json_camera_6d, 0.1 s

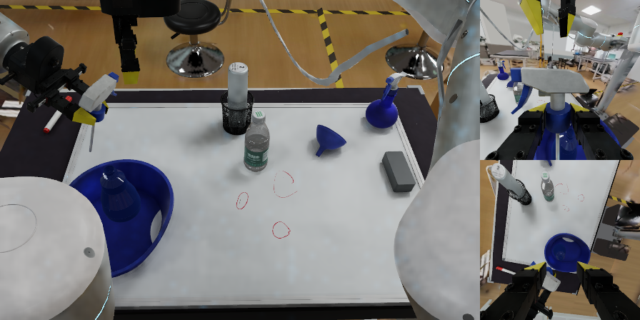R -185 -152 681, -9 71 70, 26 70 -67, 49. L -273 -94 765, 81 58 10, -37 64 -68, 36. Camera 813, 2 -64 -76
{"right": {"position": [-0.185, -0.152, 0.681], "rotation": [0.962, -0.116, 0.247, 0.256, 0.697, -0.670], "gripper": 0.049}, "left": {"position": [-0.273, -0.094, 0.765], "rotation": [0.456, -0.509, -0.730, -0.372, 0.636, -0.676], "gripper": 0.036}}

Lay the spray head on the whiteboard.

{"right": {"position": [-0.133, -0.146, 0.721], "rotation": [0.981, 0.184, -0.059, -0.167, 0.650, -0.742], "gripper": 0.050}, "left": {"position": [-0.274, -0.123, 0.825], "rotation": [0.701, -0.363, -0.614, -0.323, 0.606, -0.727], "gripper": 0.000}}
